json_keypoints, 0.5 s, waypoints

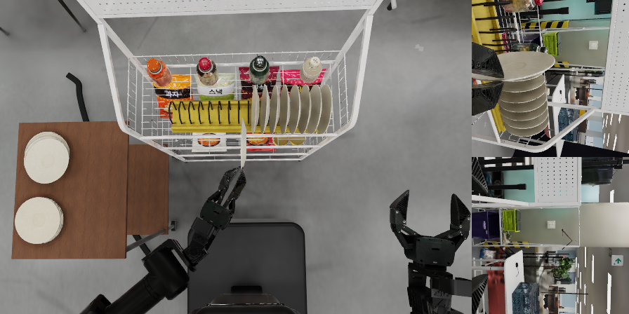R 319 -410 365, 100 -10 -1, -10 -100 0, 94. L 364 12 175, 87 -46 -18, -45 -89 8, 3. Camera 313 -10 1097, 10 3 -99, -1 -100 -4
{"right": {"points": [199.3, -397.9, 365.5, 324.3, -352.8, 364.8, 313.1, -466.5, 365.0]}, "left": {"points": [259.9, 67.5, 197.4, 358.7, 1.9, 176.2, 369.3, 22.5, 174.3]}}

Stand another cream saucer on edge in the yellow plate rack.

{"right": {"points": [199.3, -397.7, 365.5, 324.3, -352.6, 364.6, 313.2, -466.2, 364.8]}, "left": {"points": [340.9, 67.0, 170.5, 440.8, 3.3, 149.0, 449.8, 21.1, 147.4]}}
